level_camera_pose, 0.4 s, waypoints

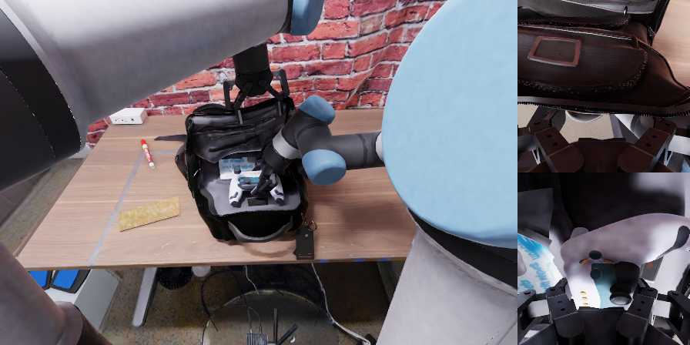R -21 536 478, -52 85 3, 7 8 -99, 64. L -2 325 496, 14 97 -20, 97 -10 20, 85. Camera 644, -1 72 69, 100 2 0
R495634369448585503507508401064 L499581374514597480597490520085

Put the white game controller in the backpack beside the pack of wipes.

R494639371448586504507508401024
